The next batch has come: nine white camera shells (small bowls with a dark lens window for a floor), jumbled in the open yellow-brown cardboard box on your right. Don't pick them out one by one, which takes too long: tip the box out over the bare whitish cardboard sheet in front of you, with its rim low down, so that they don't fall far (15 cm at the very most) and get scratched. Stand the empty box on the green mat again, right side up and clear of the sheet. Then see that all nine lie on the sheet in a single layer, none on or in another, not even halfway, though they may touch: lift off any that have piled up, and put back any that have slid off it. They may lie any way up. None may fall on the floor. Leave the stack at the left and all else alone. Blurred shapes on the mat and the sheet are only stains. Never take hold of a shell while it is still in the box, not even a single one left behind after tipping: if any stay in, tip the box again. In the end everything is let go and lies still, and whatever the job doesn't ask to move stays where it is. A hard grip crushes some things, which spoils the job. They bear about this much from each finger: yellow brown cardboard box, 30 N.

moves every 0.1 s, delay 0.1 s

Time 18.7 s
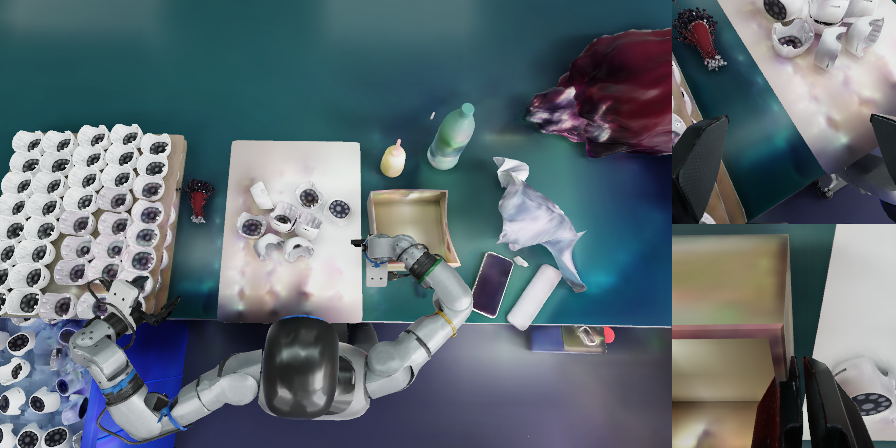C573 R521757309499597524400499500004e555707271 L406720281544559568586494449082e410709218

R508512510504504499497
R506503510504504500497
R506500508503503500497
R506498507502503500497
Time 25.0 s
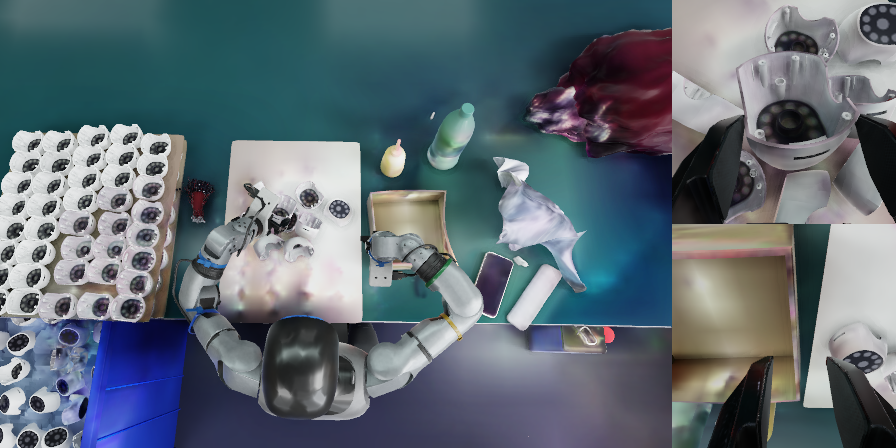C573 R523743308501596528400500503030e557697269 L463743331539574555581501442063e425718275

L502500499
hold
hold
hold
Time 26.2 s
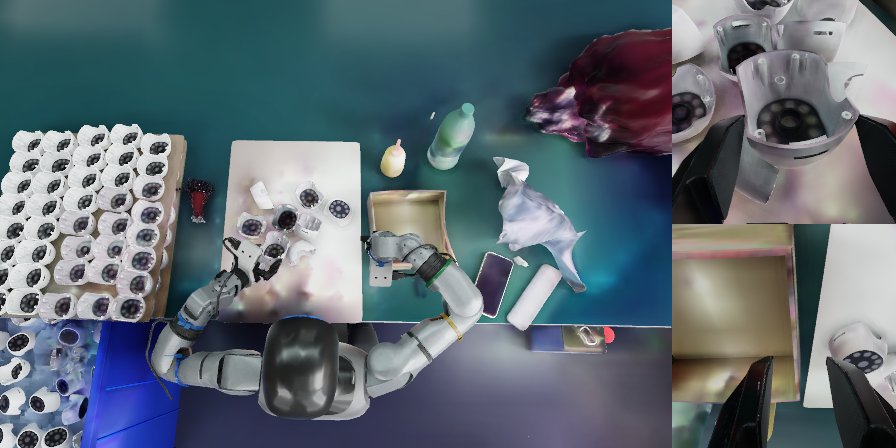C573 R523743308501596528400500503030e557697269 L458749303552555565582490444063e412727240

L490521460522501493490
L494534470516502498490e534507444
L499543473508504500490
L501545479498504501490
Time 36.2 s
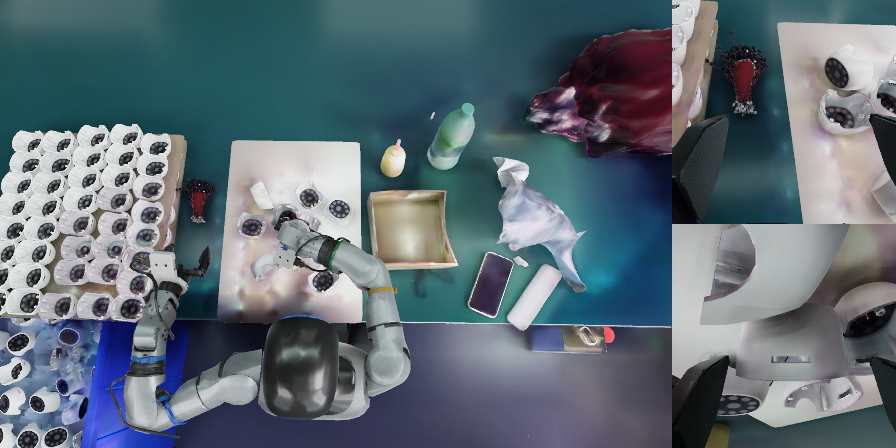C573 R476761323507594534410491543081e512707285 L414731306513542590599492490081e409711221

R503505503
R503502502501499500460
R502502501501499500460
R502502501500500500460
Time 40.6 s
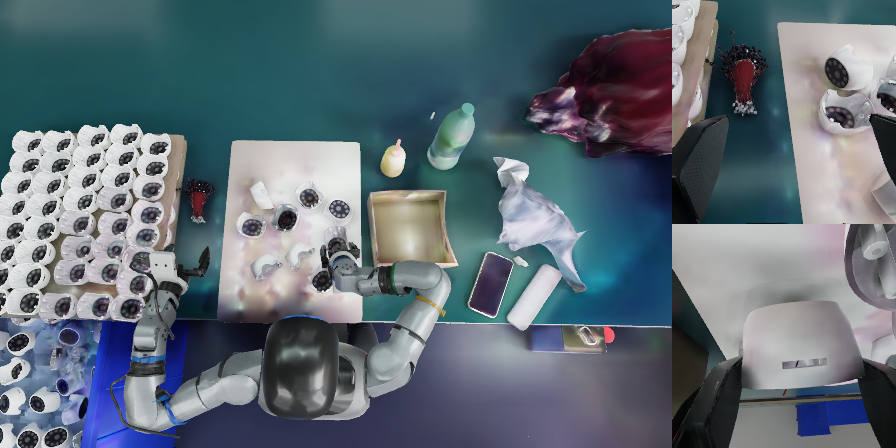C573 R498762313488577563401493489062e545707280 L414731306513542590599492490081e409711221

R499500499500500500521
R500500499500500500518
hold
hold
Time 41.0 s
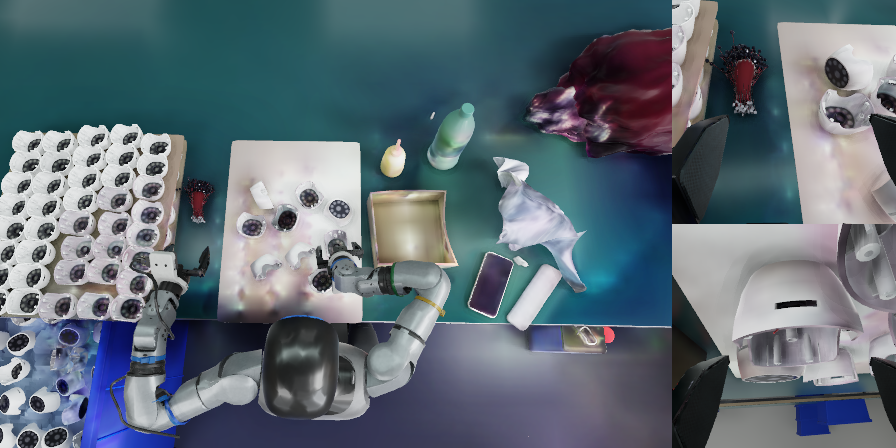C573 R498762313488577563401493489081e545707280 L414731306513542590599492490081e409711221

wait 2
R503489492
R504479483
R516465480500507500500
R526458482500515501500
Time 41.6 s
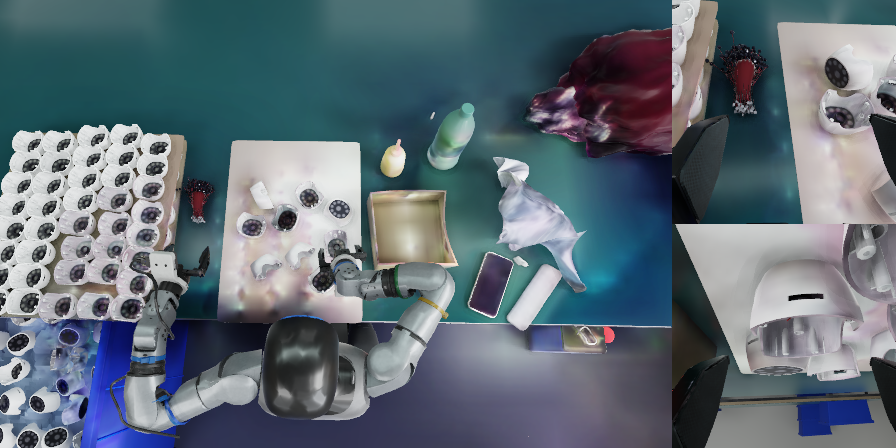C573 R500758310490577563401494490081e547704278 L414731306513542590599492490081e409711221

R541461488499523501500
R546467491499527502500
R543475495499525501500
R536480496499521501500
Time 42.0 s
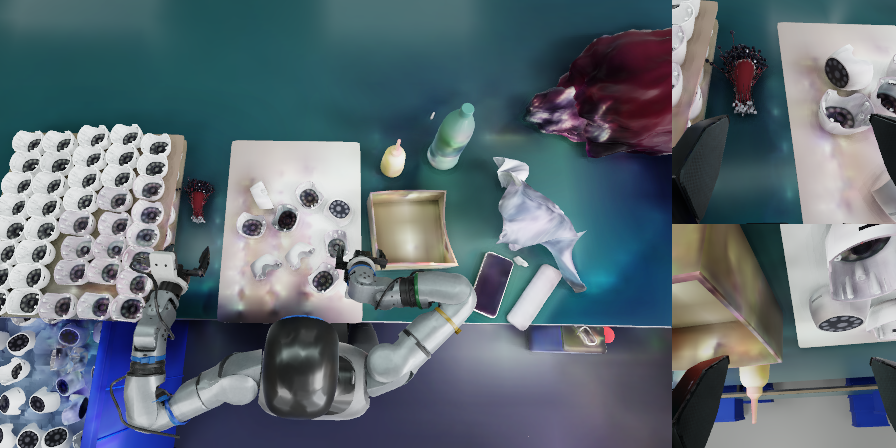C573 R515745307507576564402494518081e555697272 L414731306513542590599492490081e409711221

R520489498499512501500
R508495499499506501500
hold
hold
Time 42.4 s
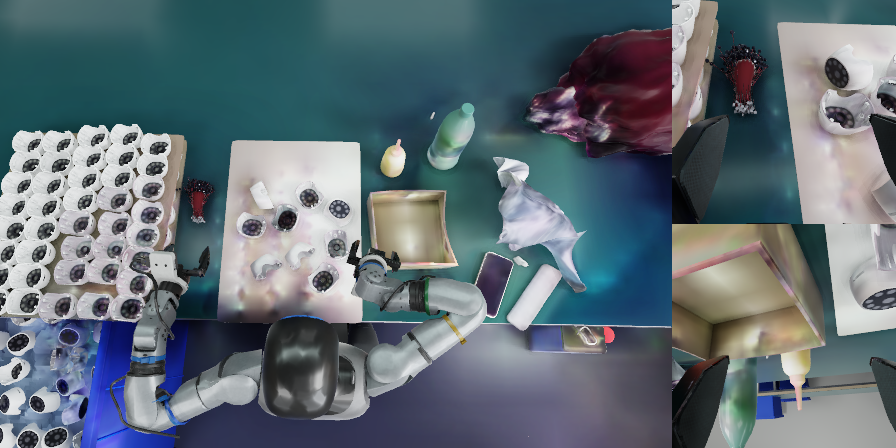C573 R522741306516576563405494531081e558693268 L414731306513542590599492490081e409711221

hold
hold
hold
hold
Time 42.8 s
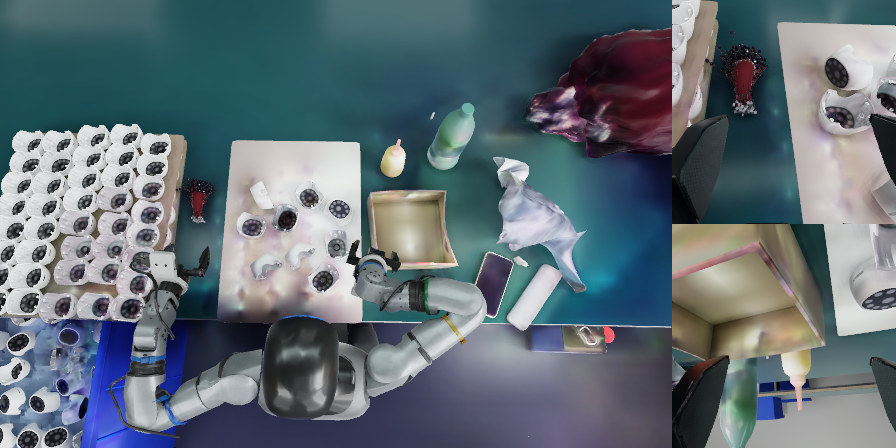C573 R522741306515577562405493532081e558693268 L414731306513542590599492490081e409711221

hold
hold
hold
hold
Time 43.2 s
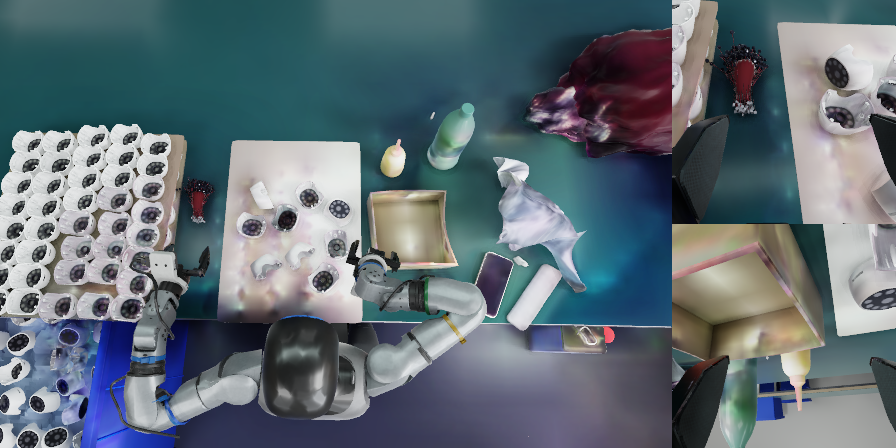C573 R522741306515577562405493532081e557693268 L414731306513542590599492490081e409711221

hold
hold
hold
hold
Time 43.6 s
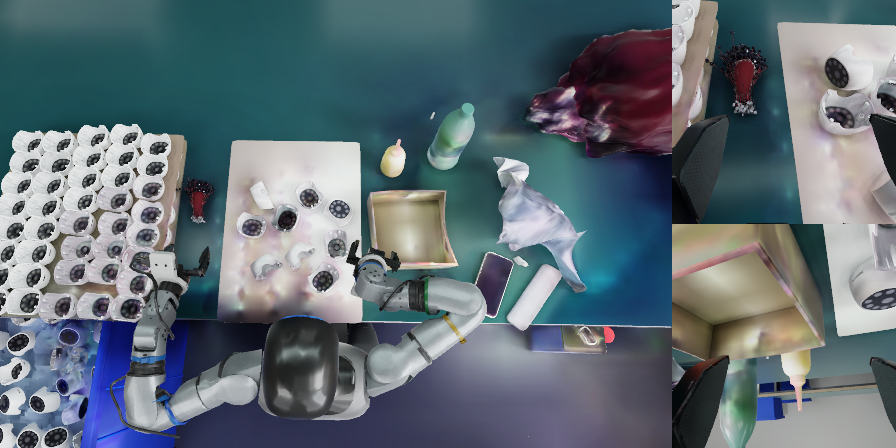C573 R522741306515577562405493532081e557693268 L414731306513542590599492490081e409711221

hold
hold
hold
hold
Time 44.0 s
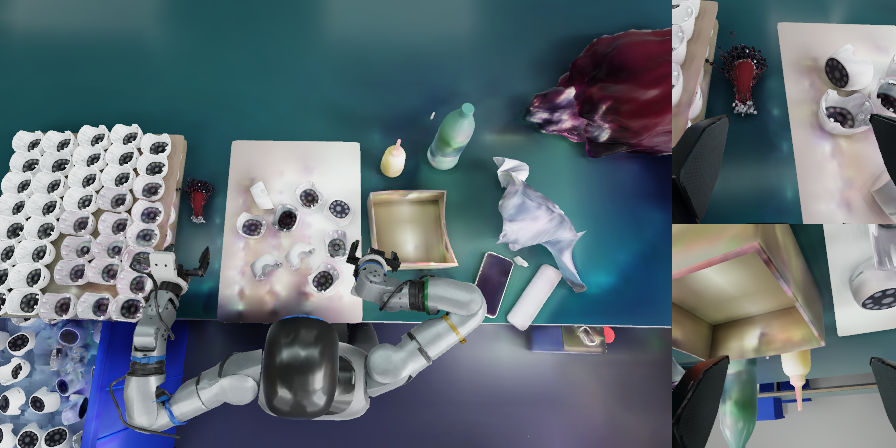C573 R522741306515577562405493532081e557693268 L414731306513542590599492490081e409711221

done
